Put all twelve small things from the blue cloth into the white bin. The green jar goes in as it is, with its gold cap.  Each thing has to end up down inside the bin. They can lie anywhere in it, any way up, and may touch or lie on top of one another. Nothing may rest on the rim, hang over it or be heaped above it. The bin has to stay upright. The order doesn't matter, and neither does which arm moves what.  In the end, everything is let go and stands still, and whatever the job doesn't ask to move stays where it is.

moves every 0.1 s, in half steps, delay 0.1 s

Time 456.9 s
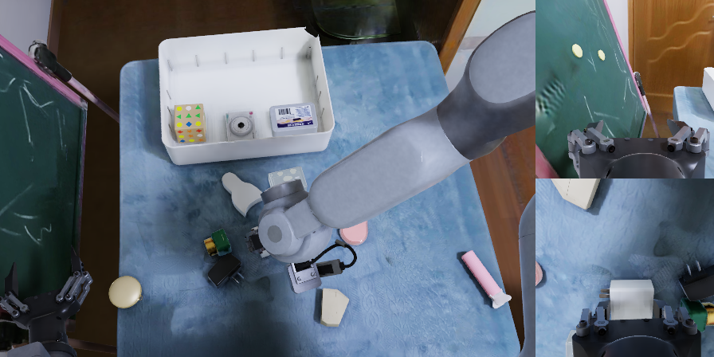C565 R499750339488595528407499463057e568612331 L407719322471530591595500530090e457708168

R501456504
R499442504
R494458504
R493482502
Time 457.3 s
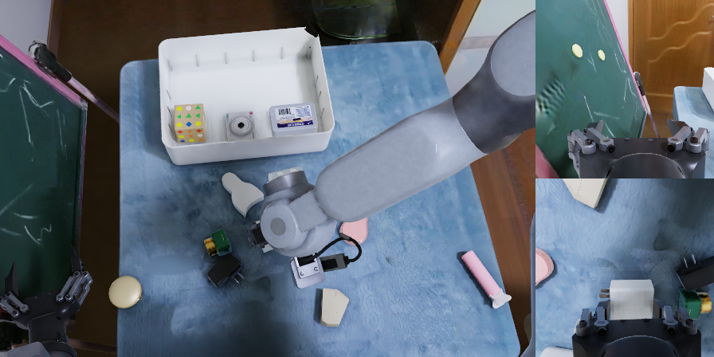C565 R499743339488595529407500463057e570608330 L407719322471530591595500530090e457708168

hold
hold
hold
hold
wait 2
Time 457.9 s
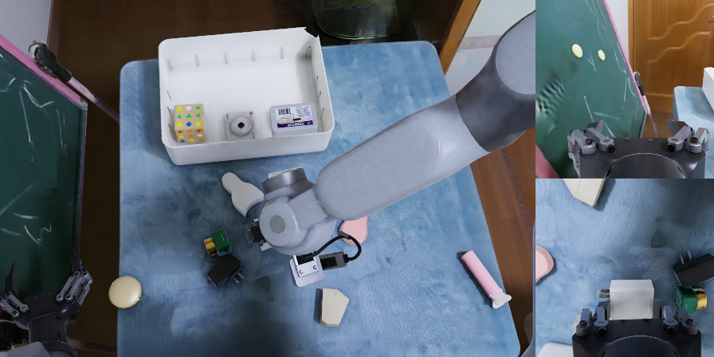C565 R499741339488595529407499463057e571606330 L407719322471530591595500530090e457708168

hold
R501476496
R503452492
R502418494500502500490
R504398495
R502388518501504503490
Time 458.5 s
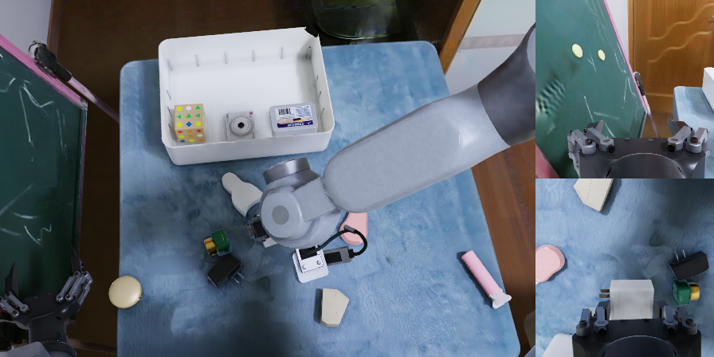C565 R501727338490595528407500464057e576599326 L407719322471530591595500530090e457708168

R504390536501506503490
R506410566502508501490e537454469
R505428591504508501490e523466476
R509456594504508501490
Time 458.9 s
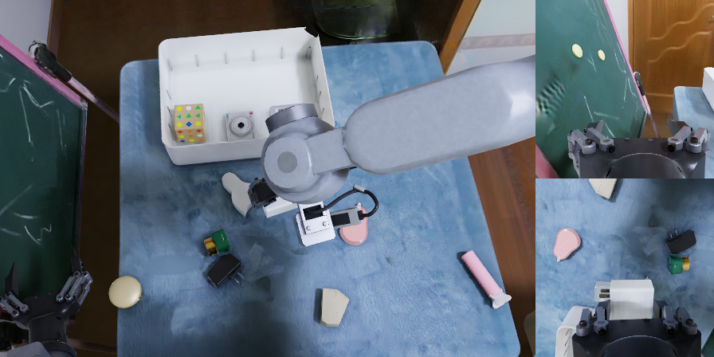C565 R501710346490596528406500467057e584590322 L407719322471530591595500530090e457708168

R508478584502508501490
R507492575500508500490
R507496575500508500490
R510500574500506500490
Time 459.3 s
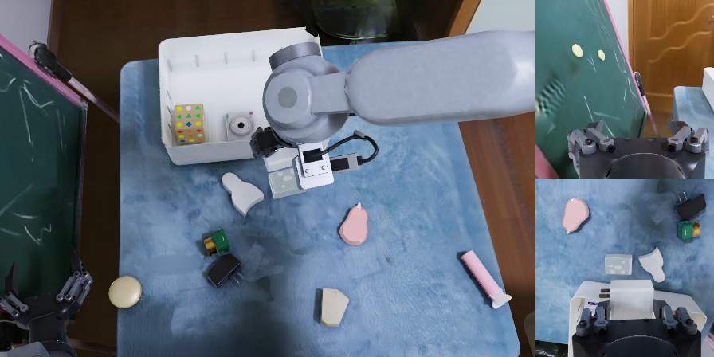C565 R503705362491595529404500471057e585589321 L407719322471530591595500530090e457708168

R509502575500506500490
R508502577501506498490
R506502577501506498490
R507500575502506501490
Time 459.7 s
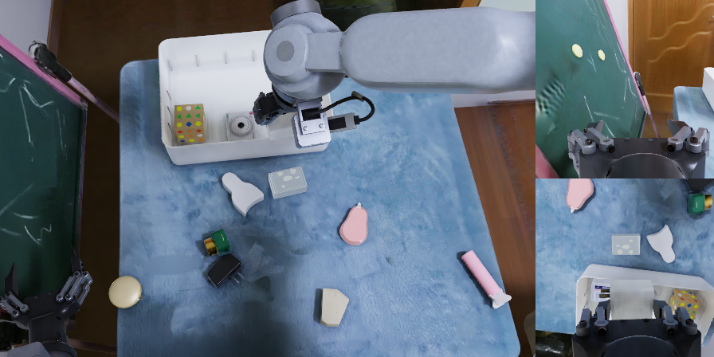C565 R504705377492595529403500475057e582592323 L407719322471530591595500530090e457708168

R509500575502508501490
R509502575500506500490
R507504575500506500490
R508508577501508498490e464514512
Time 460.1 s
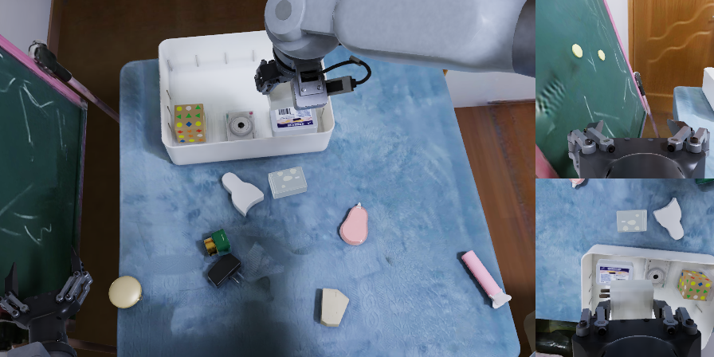C565 R505705391493595529402499478057e577594325 L407719322471530591595500530090e457708168

R507512575501506498490e459516513
R510522572503506499490
R513532571503506499490
R510544561500506500490
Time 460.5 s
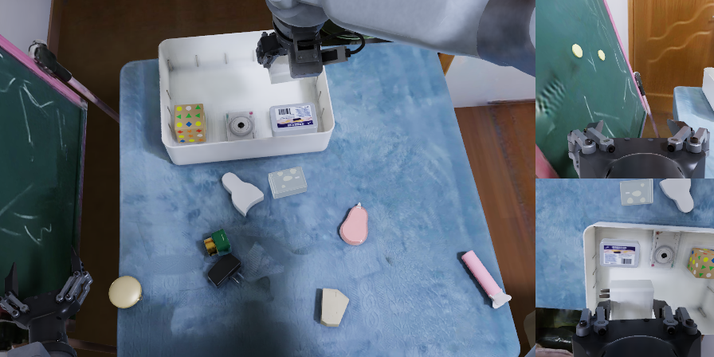C565 R505707404494595530402499481057e571598327 L407719322471530591595500530090e457708168

R508552556500506500490
R510560544501506498490
R507566534
R506570524501504498490
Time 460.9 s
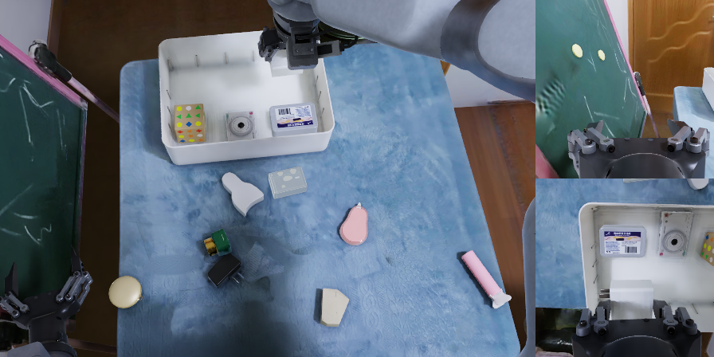C565 R506719414494595530401499485057e564608331 L407719322471530591595500530090e457708168

R508572518501506498490e465540509
R505574510e466538507
R506572506501504498490
R508546503
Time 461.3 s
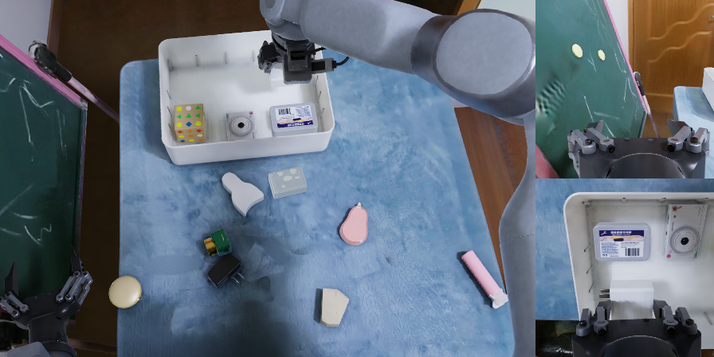C565 R506733416496595530401499488057e559615332 L407719322471530591595500530090e457708168

R506540502
R501540504
R504542499
R504534501
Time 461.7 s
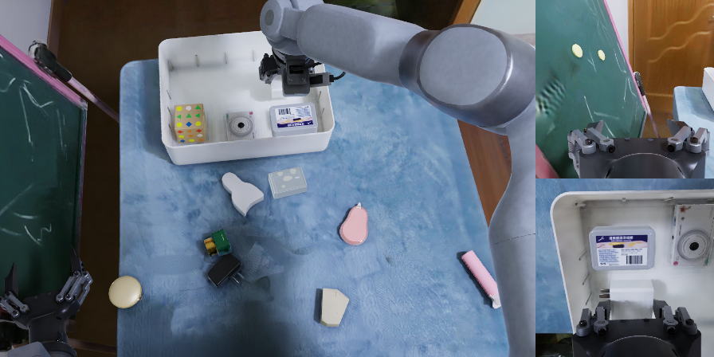C565 R506741415496595530401499488057e556621333 L407719322471530591595500530090e457708168

R502528505
R503528503
R504522501
R505518504
